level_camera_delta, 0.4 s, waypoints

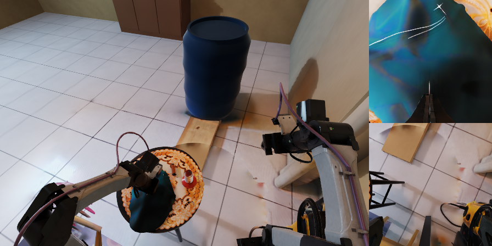R 313 544 359, -4 88 47, 100 1 7, 90. L -179 793 311, 8 98 19, 91 0 -41, 0. Camera 858, -2 75 66, 100 3 0

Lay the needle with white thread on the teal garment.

R500500500 L503510504504500499499
